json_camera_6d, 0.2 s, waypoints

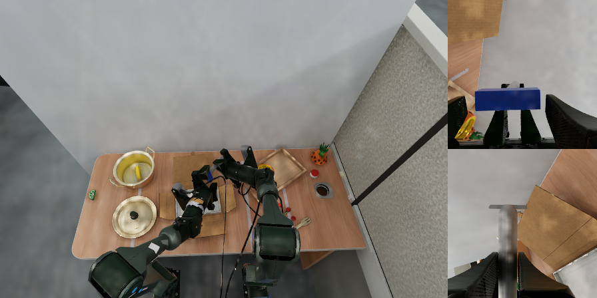R -22 57 959, -68 -20 71, 31 79 53, 16. L -50 99 918, 26 -60 76, -30 -80 -52, 77. Camera 1001, 0 -56 -83
{"right": {"position": [-0.022, 0.057, 0.959], "rotation": [0.667, -0.578, 0.470, 0.313, 0.790, 0.528], "gripper": 0.016}, "left": {"position": [-0.050, 0.099, 0.918], "rotation": [-0.918, 0.092, 0.385, -0.300, -0.797, -0.524], "gripper": 0.077}}

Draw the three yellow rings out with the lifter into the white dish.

{"right": {"position": [-0.022, 0.057, 0.959], "rotation": [0.671, -0.572, 0.471, 0.307, 0.793, 0.526], "gripper": 0.002}, "left": {"position": [-0.052, 0.097, 0.917], "rotation": [-0.918, 0.094, 0.386, -0.302, -0.796, -0.525], "gripper": 0.040}}
